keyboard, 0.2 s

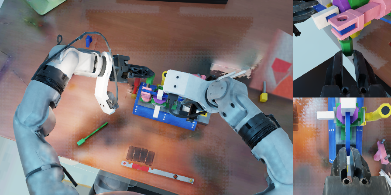R 91 851 189, -43 89 12, 27 0 96, 6. L 4 850 258, 87 49 1, -47 84 27, 16. Camera 961, 0 97 23, 100 0 0

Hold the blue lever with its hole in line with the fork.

R> x4 L> a1 r1 q1 x7
